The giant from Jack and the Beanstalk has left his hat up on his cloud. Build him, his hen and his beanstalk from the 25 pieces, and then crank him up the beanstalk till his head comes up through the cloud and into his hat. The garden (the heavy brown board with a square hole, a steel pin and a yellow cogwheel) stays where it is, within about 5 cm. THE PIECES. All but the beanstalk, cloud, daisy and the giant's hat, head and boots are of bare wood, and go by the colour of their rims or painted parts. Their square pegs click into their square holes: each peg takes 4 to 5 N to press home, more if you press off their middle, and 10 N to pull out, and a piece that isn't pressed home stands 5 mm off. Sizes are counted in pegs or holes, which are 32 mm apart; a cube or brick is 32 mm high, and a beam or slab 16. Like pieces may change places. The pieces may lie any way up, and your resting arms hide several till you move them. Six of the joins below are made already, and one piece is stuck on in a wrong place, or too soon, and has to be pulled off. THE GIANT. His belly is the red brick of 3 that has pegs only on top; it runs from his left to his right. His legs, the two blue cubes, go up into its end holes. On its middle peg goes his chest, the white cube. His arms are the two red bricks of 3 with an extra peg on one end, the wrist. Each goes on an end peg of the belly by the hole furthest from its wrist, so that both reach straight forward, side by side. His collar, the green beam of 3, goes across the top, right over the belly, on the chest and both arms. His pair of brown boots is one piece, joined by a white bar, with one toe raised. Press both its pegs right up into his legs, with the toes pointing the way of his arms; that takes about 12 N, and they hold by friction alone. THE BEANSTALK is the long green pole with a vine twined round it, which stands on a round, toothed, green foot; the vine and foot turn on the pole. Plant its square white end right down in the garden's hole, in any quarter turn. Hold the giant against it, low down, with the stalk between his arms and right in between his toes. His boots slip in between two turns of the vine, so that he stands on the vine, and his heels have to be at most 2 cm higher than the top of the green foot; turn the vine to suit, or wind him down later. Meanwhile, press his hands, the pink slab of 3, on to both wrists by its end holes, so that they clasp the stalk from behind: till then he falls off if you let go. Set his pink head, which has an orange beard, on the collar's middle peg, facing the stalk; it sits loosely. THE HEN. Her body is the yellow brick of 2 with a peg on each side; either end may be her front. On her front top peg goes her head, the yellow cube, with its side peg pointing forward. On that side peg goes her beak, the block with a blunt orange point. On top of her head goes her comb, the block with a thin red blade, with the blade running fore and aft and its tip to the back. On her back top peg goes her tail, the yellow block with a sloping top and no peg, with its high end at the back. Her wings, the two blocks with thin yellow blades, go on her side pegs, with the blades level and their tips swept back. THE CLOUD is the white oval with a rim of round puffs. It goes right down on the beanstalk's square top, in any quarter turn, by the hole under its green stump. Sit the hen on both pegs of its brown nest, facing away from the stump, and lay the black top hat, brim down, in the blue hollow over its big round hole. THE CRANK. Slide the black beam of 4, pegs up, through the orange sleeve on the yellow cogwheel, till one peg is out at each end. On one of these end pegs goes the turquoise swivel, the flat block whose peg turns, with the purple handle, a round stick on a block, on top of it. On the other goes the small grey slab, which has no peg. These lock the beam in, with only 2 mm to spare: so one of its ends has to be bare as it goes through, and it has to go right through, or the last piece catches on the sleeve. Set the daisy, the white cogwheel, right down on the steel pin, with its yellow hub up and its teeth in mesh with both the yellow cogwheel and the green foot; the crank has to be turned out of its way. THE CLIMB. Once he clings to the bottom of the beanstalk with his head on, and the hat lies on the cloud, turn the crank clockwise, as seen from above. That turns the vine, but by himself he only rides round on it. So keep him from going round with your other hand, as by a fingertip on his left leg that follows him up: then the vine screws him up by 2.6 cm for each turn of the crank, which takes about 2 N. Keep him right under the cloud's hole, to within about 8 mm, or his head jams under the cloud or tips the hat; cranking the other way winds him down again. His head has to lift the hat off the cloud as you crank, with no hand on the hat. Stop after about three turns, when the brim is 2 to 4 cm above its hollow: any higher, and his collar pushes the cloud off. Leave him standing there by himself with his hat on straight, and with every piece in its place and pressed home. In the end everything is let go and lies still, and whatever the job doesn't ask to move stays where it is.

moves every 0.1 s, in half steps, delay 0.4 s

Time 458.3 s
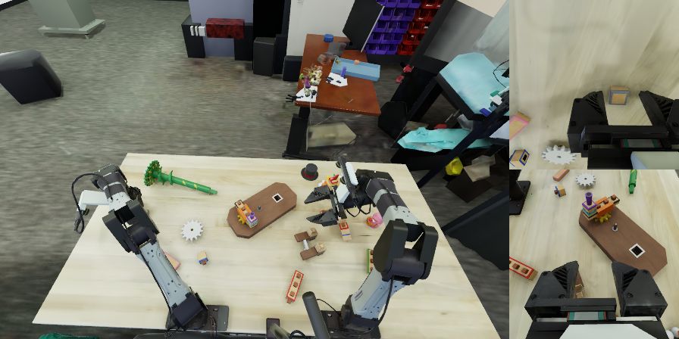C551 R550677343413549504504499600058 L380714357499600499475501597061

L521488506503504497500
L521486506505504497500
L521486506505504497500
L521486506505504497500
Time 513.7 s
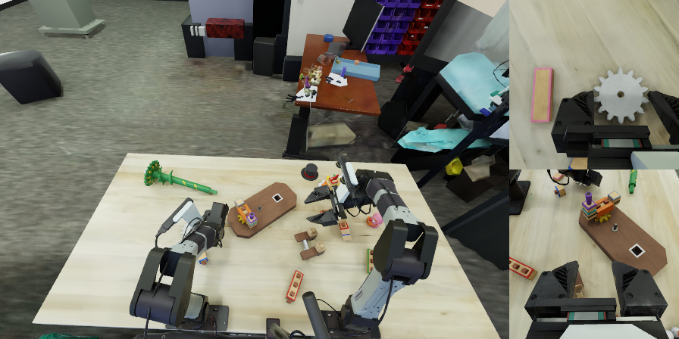C551 R550677343413549504504499600058 L438712339439570537553501585092

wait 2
L500500500501500498460
L500500500501500498460
L501504496499500498460
L504506495497500497460
L504506495497500497460
L504506495497500497460
L504506495
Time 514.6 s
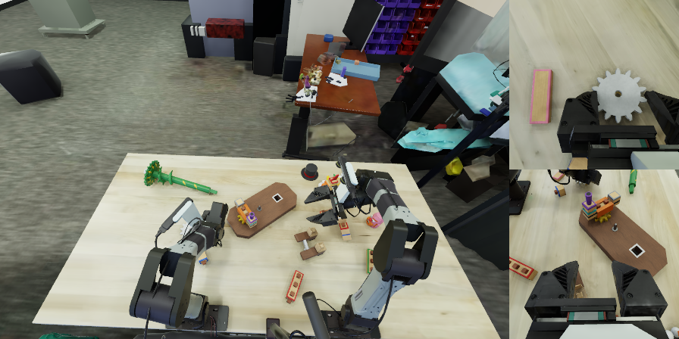C551 R550677343413549504504499600058 L438711340439569538553500585080

L502506494
L502506494
L504506495
L504506495
L502506494
L502506494
L502506494
L502506494
L504506495
L501502498498500499490
L499500502
L501498502500500500514
L499500502500500500513
L499500502500500500512
L497496503
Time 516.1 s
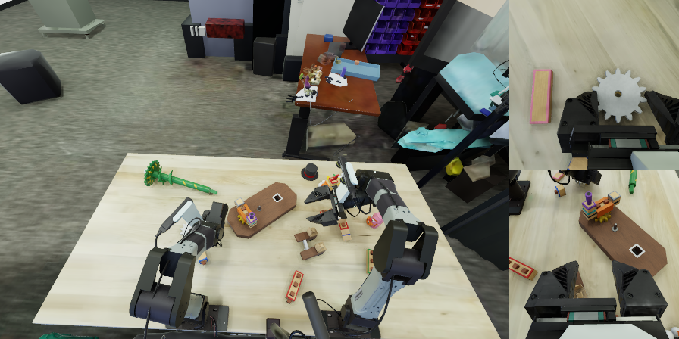C551 R550677343413549504504499600058 L438711340439569538553500585080

L497494503
L495492503
L495492503
L495492503
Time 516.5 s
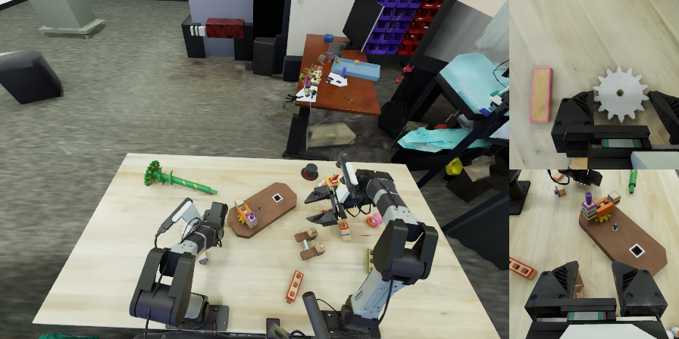C551 R550677343413549504504499600058 L438712340440571537553500585092

L491494493498498506500
L488496482494496507500
L494490469492496508500
L499482460489494509500
L534466483496508499500
L566448510507520490500
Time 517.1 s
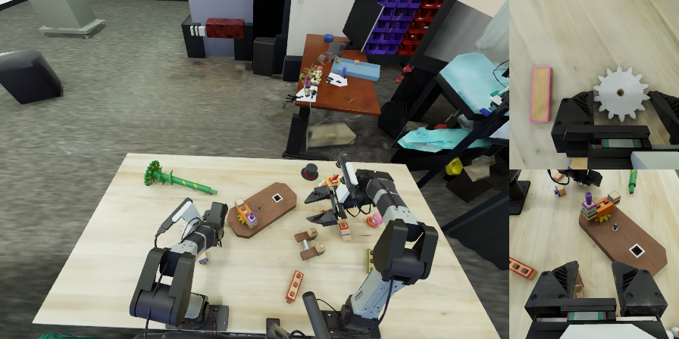C551 R550677343413549504504499600058 L438713339440571537553501585092

L576436534516542482500
L574440539519558478500
L527454514515564492500
L486472490510564509500
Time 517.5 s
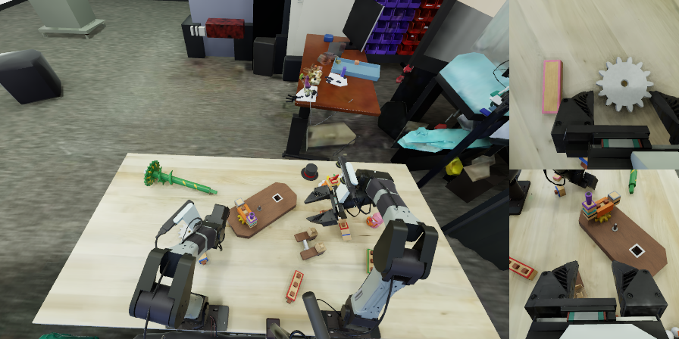C551 R550677343413549504504499600058 L440713334441574532554507584092

L464484482507548519500
L469482491507536521500
L489476511508526517500
L498476520509516511500
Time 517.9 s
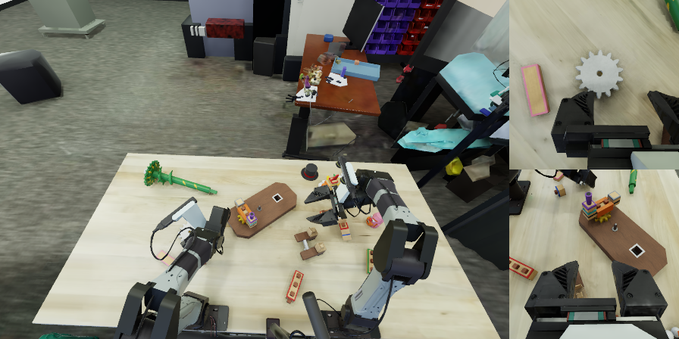C551 R550677343413549504504499600058 L448706336458576550573495568092

L502476523510510507500
L500478521511506505500
L501478519512504503500
L499480518512502503500
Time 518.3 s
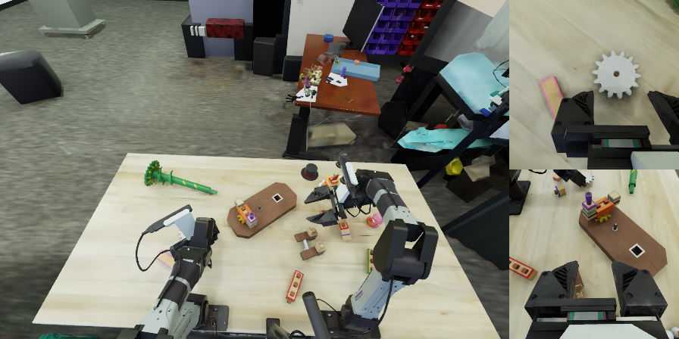C551 R550677343413549504504499600058 L443707331462574555583501556092

L499478518514500502500
L499478518514500502500
L499480518514500502500
L499478518512500501500
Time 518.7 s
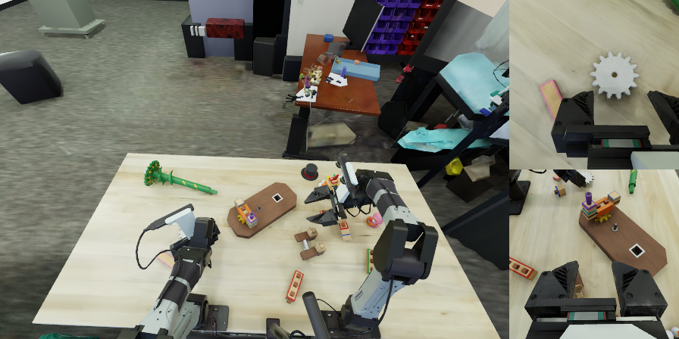C551 R550677343413549504504499600058 L443707331462574555584503554092

L499478518512500501500
L499476518512500501500
L497476518512500503500
L497476518513500504500
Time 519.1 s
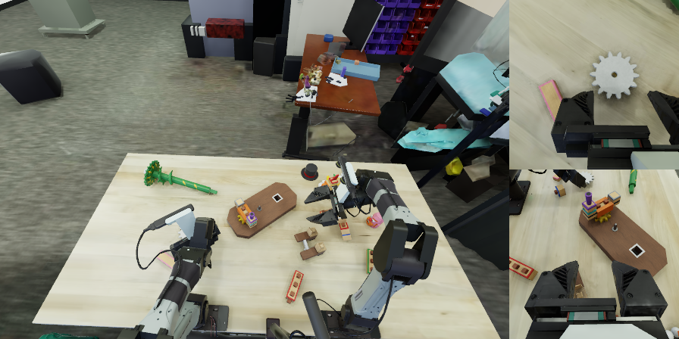C551 R550677343413549504504499600058 L443707331463574556584503553092

L497476518513500504500
L497478518512500503500
L497476518513500504500
L497476518513500504500
L497476518513500504500
L497476518512500501500
L497476518514500502500
L498480516512500503500
L498482514510500503500
L497484512508498502500
L497486512508498502500
L497484512508498502500
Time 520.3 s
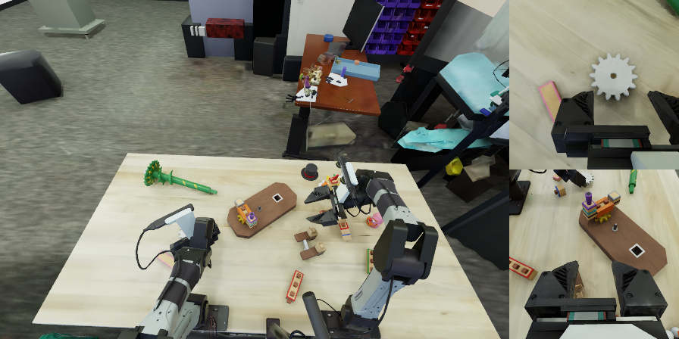C551 R550677343413549504504499600058 L443706332463573557585502553092

L490490514508488502500
L484496514508476502500
L479500531512468501500
L476490549521468500500
L481476559527474499500
L481470555527480501500
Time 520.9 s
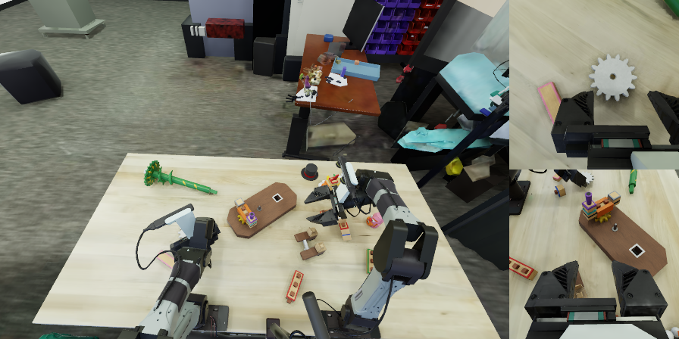C551 R550677343413549504504499600058 L443707332462574556584502554092

L479472546522486502500
L476478535517488505500
L477482529513490506500
L483482524511494505500
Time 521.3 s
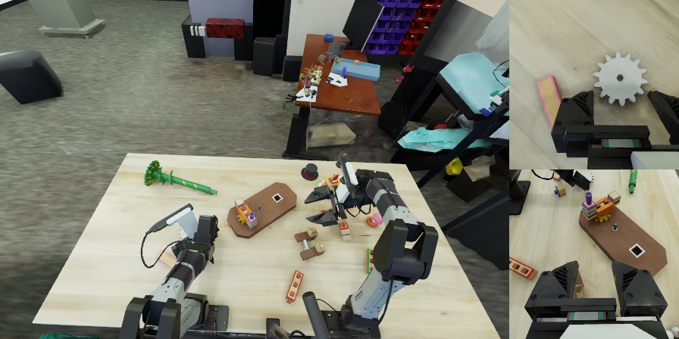C551 R550677343413549504504499600058 L441712333457575550577502563092

L482486520509494505500
L481490515507494506500
L482496512504494507500
L485496510502496507500
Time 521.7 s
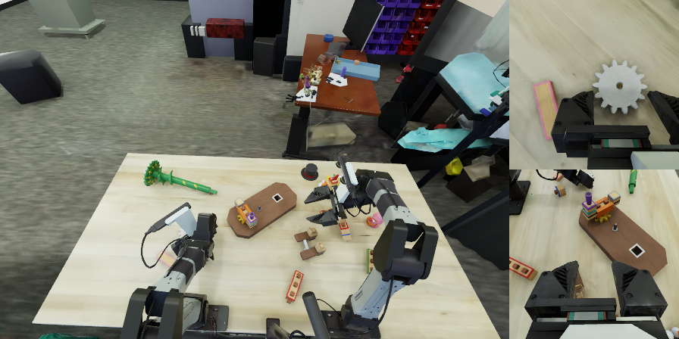C551 R550677343413549504504499600058 L439713336455573551575500566092

L487490509505496505500
L487488509505496505500
L489486509505496505500
L489486509505496505500
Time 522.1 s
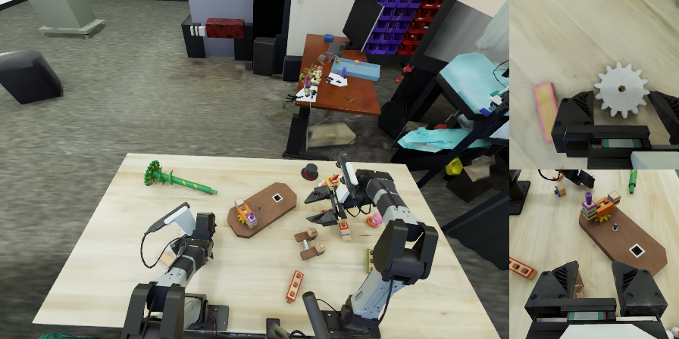C551 R550677343413549504504499600058 L437713337454573550574500567092

L489486509505498505500
L491486510505498505500
L491488510505498505500
L491486510505498505500
L491486510505496505500
L491488510505496505500
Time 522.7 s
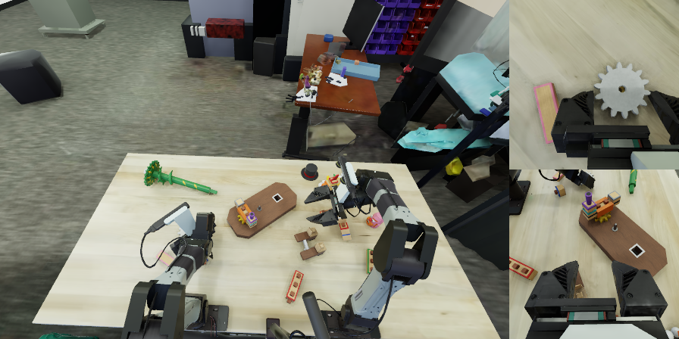C551 R550677343413549504504499600058 L437714337453573550574501568092

L491486510505496505500
L491486510507496506500
L491486510507496506500
L491486510507496506500
L491486510507496506500
L491486510507496506500
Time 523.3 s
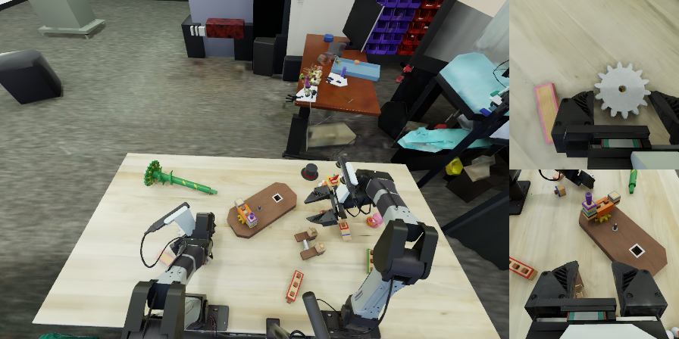C551 R550677343413549504504499600058 L437714337453573550574501568092

L491486510507496506500
L493488509505498504500
L496490507
L498492506
L499494504
L499494504
L499494504
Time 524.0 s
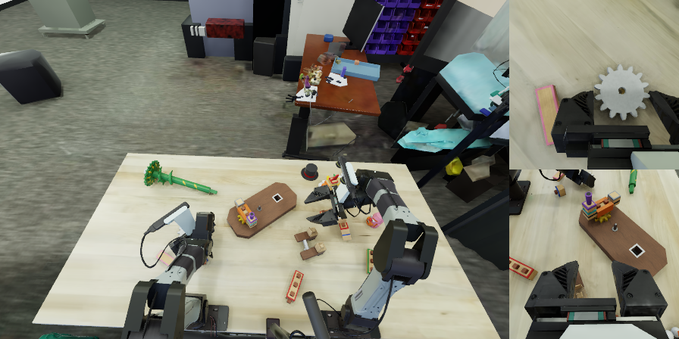C551 R550677343413549504504499600058 L436713337452571550573501568092

L499494504
L499494504
L496494505502498501500
L496494505
L494494507501496502500
L494494507501494502500
L494494507502494501500
L496492507
L498492506
L498492506
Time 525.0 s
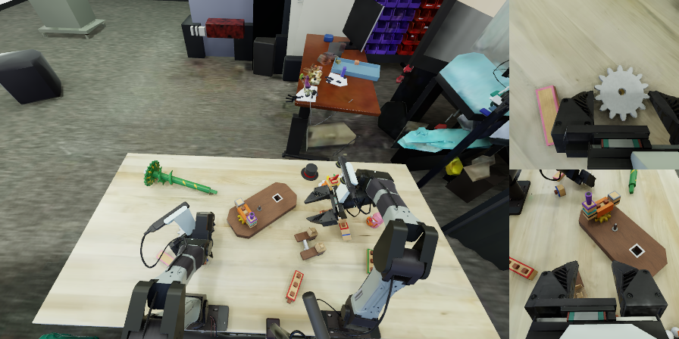C551 R550677343413549504504499600058 L436713337451571550572501569092

L498492506
L498492506
L498492506
L499494504
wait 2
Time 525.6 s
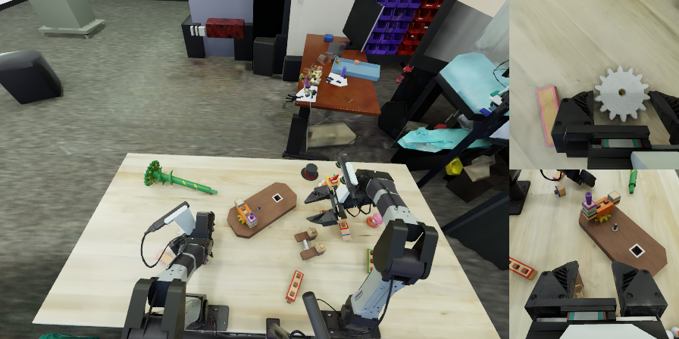C551 R550677343413549504504499600058 L435713338450571550572502570092

L499504498
L501502498
hold
hold
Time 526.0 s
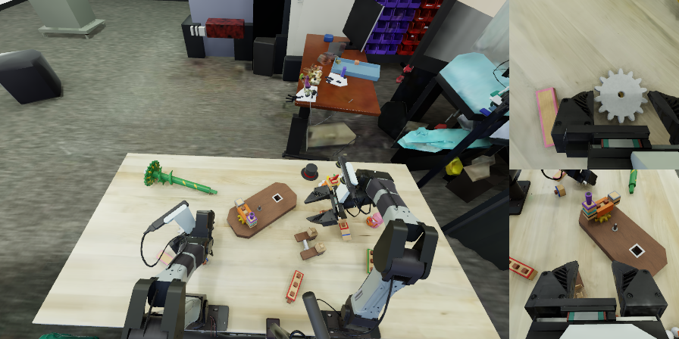C551 R550677343413549504504499600058 L435712339450570551571500570092

hold
L501504498
hold
hold
hold
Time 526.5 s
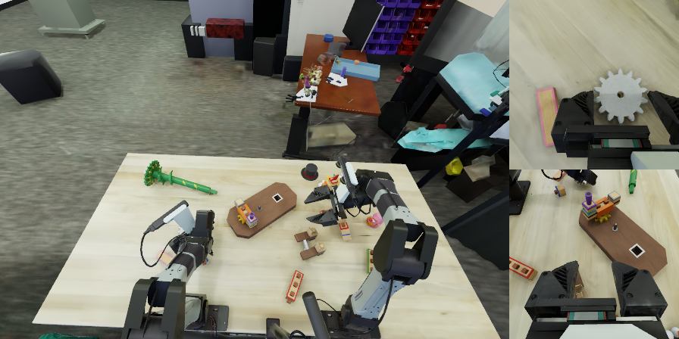C551 R550677343413549504504499600058 L435712338449570550571500571092

hold
L501502498498500499460
L501502498498500499460
L501504498498502499460
L502516486492502500460
L504516487494502498460
L504518487494502498460
L511526484493504494463
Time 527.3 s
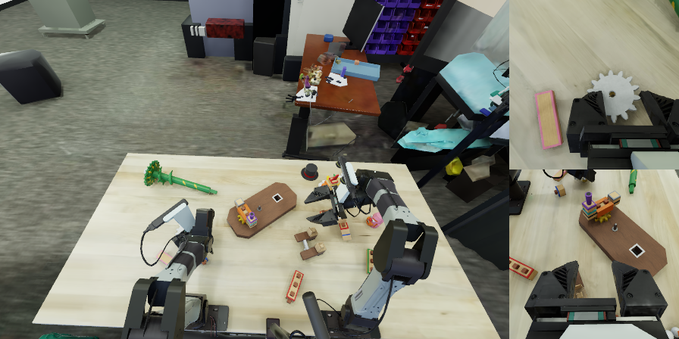C551 R550677343413549504504499600058 L435710340449569551570499571057

L511526484491504493463
L511526484491504493463
L511526484491504493490
L511526484491504493490
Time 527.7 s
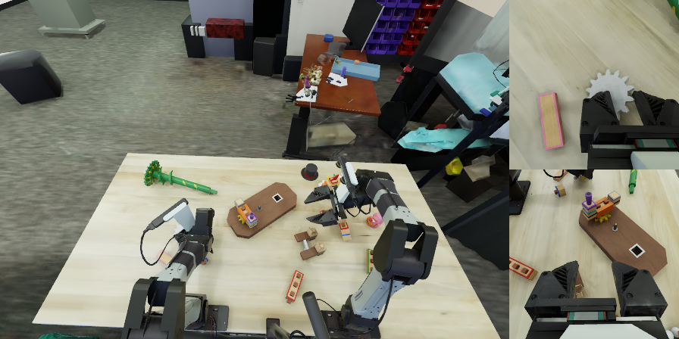C551 R550677343413549504504499600058 L434709340446567551570501572037

L513526485491504493490
L511526484493504494490
L511526484491504493490
L511526484491504493490
L511526484493504494490
L511526484491504493490
L506512493497502497515
L500500500500500500515
L500500500500500500540
L499500502500500500540
L499498502502500501529
L499498502502500501510
L499500498500500500500
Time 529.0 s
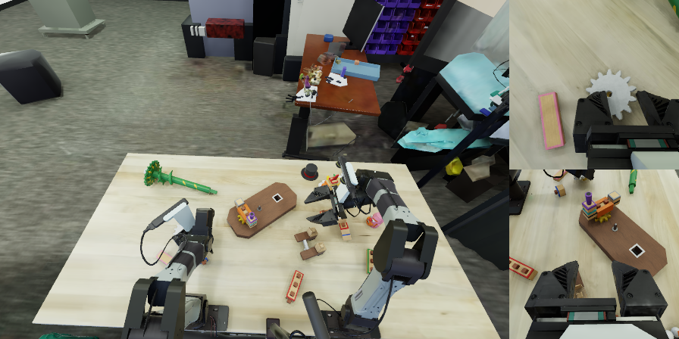C551 R550677343413549504504499600058 L434709340447567551570501572057

L496502491498498501500
L495504474491496504500
L493504459486492504500
L507488458489496503500
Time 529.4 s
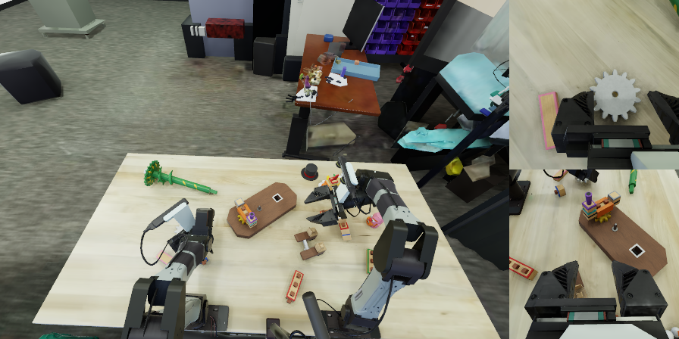C551 R550677343413549504504499600058 L434709340446568551570501572092

L522466465498498501500
L538450482507504498500
L543446493512506493500
L527464493509502496500
